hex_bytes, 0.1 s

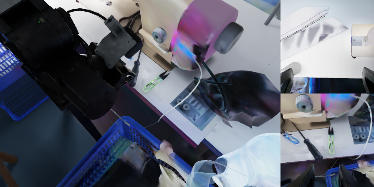R -44 407 263, 53 72 45, 63 2 -78, 35. L -356 262 786, 31 89 33, 73 0 -68, 98. Camera 559, -2 89 45, 100 2 0

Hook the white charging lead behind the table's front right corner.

77D86F8417FA835804A72800800800800800800000
